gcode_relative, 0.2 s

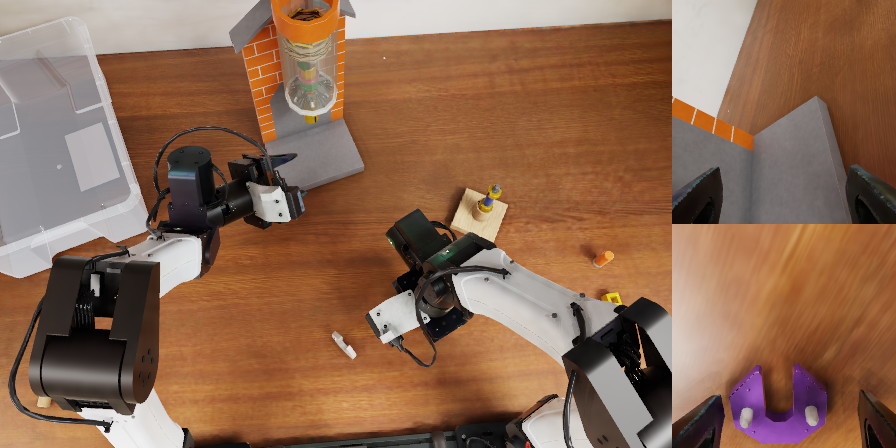R 211 -125 18, 1 3 -100, 89 45 3, 65. L 421 62 103, 48 -81 -34, -73 -16 -67, 60. Camera 23 29 893, 37 -3 -93, -8 -100 0

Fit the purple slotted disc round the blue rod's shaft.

T1 G91 G1 X-0.9 Y-0.1 Z-0.6 A0.0 B0.5 C0.0 S66.2
T2 G91 G1 X0.0 Y0.0 Z0.0 A0.0 B0.0 C0.0 S59.8
